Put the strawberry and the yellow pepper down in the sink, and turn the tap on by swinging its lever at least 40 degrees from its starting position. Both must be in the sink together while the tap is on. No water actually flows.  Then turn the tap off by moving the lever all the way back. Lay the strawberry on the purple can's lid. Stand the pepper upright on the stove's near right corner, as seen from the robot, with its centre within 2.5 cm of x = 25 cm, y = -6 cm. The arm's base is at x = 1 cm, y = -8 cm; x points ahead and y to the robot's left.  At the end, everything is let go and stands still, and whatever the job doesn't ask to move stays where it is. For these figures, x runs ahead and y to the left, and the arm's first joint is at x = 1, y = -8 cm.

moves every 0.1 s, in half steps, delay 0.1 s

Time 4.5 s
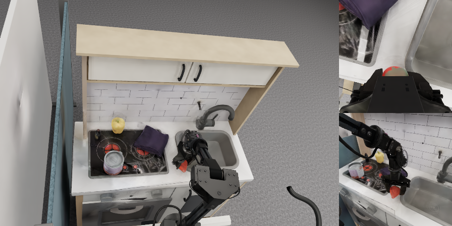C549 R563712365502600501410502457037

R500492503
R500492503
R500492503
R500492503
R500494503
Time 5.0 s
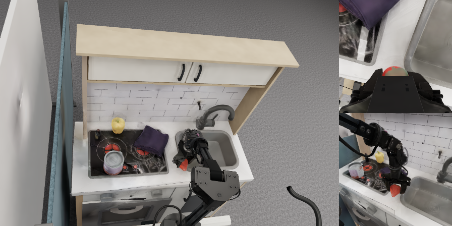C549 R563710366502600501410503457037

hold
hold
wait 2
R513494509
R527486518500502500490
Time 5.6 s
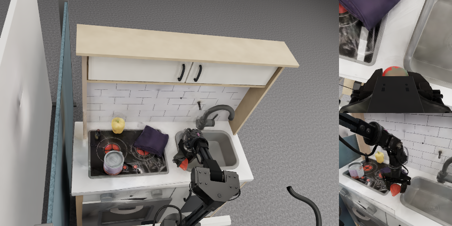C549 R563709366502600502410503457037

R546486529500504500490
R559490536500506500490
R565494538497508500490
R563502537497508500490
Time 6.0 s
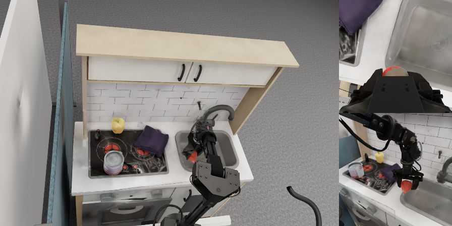C549 R572705373502600504409504458037

R565506538499508502490
R565508535497508500490
R547508525497506500490
R541524525
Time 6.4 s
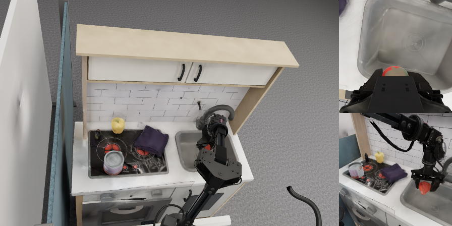C549 R584705381503600503407504463037

R547538528499504502490
R552544529499508502490
R546556524498508499490
R537566522500506500490
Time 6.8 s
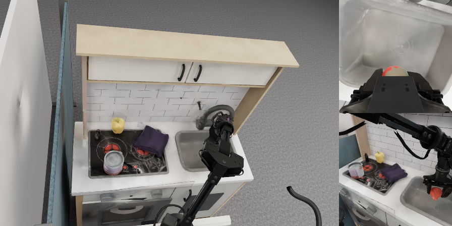C549 R591709385502600501406503465037

R531568519
R524550513500504500490
R518542507
R513540509
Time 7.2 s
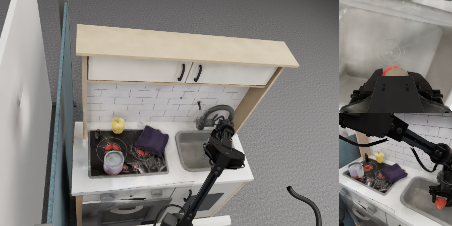C549 R597720388502600499405502467037

R512540508
R510536504
R509528505502502501490
R509522505
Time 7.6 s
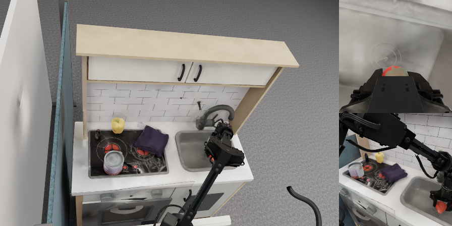C549 R598727389502600499405502468037

R505518504
R503516503
R503518503
R503520503
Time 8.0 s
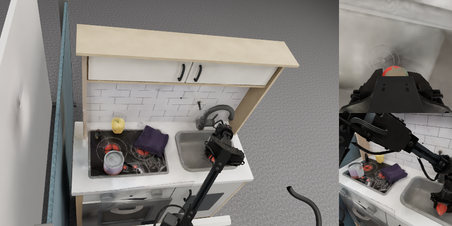C549 R599729390502600499405502468037

R504520501
R503512503503502500514
R502508501503502500511
R503508500503502500508
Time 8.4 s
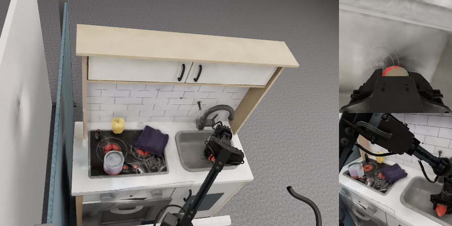C549 R599732390502600500405502468042

R502506501
R502506501
R503506500
R501506498
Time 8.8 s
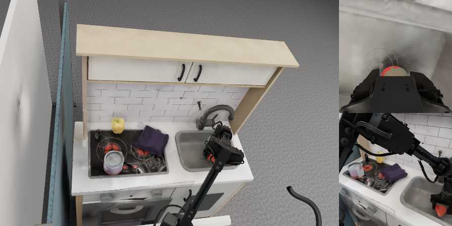C549 R599732390503600501405503469046

R500504497
hold
hold
hold
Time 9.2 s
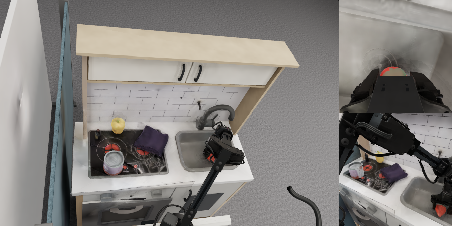C549 R600732391503600502405503469046

R500488500
R501474498
R494442498
R490414499500504500500
R469398499507510501500
R449396501511516502500
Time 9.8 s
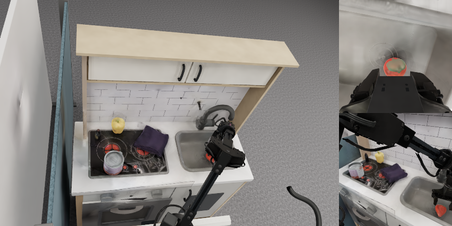C549 R599722390503600503404503472046

R432394499511520502500
R418400497512520505500
R408416496512520505500
R405430497511522502500
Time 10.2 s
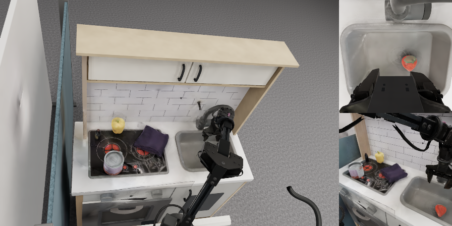C549 R586702391502599513401504491046

R406458498507516501479
R413482496506510500479
R419494496504510498489
R447496497501504498500
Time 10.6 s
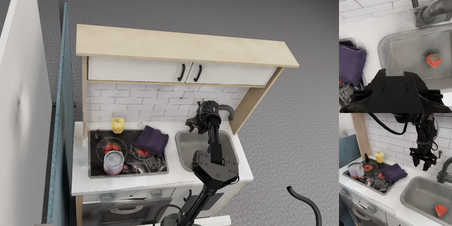C549 R570695391501598518400500505027

R449494501505504497500
R436496500505512497500
R423496500507510495500
R442498500505504497500
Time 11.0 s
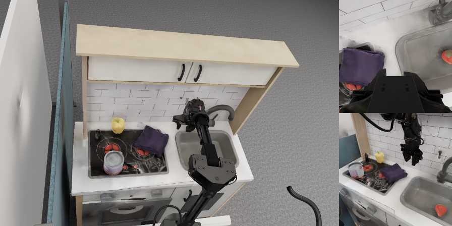C549 R556694392503598520401499517026

R445498500505504497500
R435498502507512495500
R423496500507512495500
R440498498504504495500
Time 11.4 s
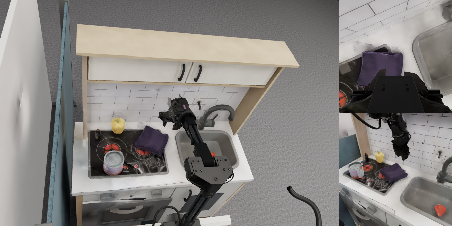C549 R546694393506597524403499526026

R445496502507504495500
R435498504507512495500
R420494507508510497500
R441494504507504495500
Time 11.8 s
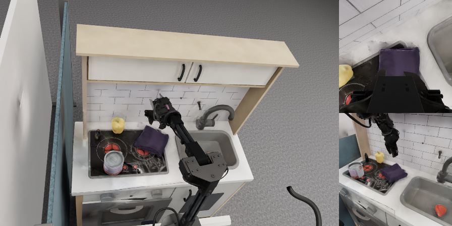C549 R534694393510596525407500536026

R445496502505504494500
R435496504507512495500
R422496501505512494500
R443498498504504493500
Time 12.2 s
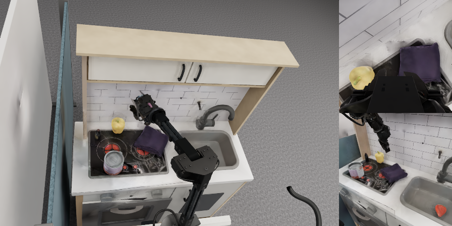C549 R521694395512595530410497544026

R453504499502502494500
R455506500502506494500
R455506500502504494500
R460504497502500494500
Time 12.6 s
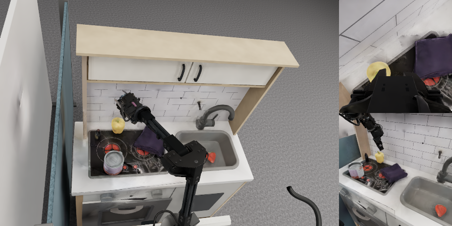C549 R509695396516594531413498550026

R470504498502500494500
R480500499
R484500497
R486502498
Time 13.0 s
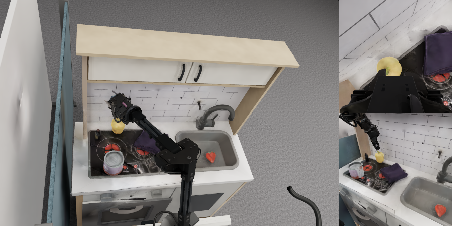C549 R503697396517593532414498551026

R486502498
R484504497
R484502497501500496500
R487500497
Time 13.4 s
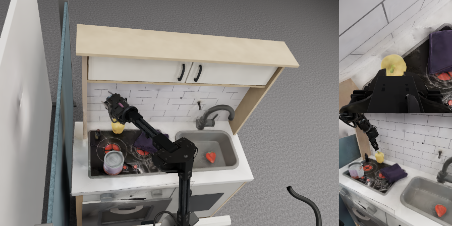C549 R501698396517593531414498551026

R491498498
R497496497
R500494497
R498494496
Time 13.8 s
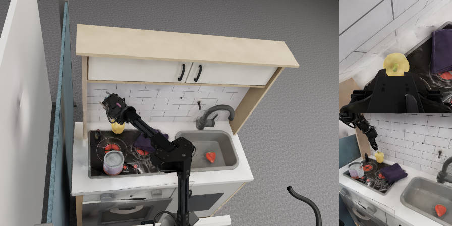C549 R499699396517593531414498551026

R498494496
R498494496
R497496497
hold
hold
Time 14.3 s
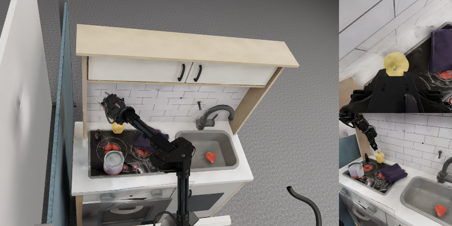C549 R499698396518593532414500551026

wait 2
R503516505
R506532511
R507540514
R508544515
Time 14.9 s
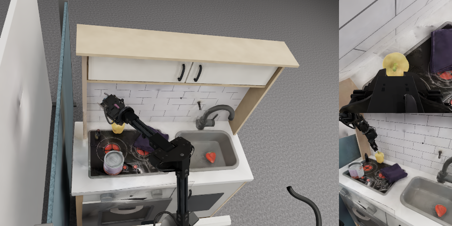C549 R499700396519593531414501551026

R508530509500500500474
R512516505498502499474
R507508504500502500488
R507506504
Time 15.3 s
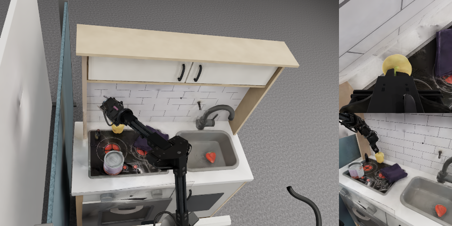C549 R499704397519593531414501550003

R506506502
R507506504
R506488500
R505468494
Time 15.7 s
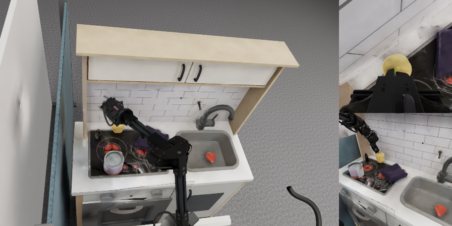C549 R499705397519593532414500551002

R506460490
R504450490
R498464493
R498484496
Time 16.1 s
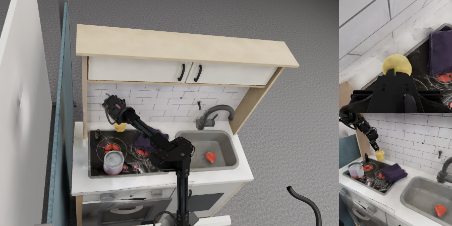C549 R501700396520593531414501552002

R495490496
R496490499
R497492497
R497490497
R496494499
R497496500
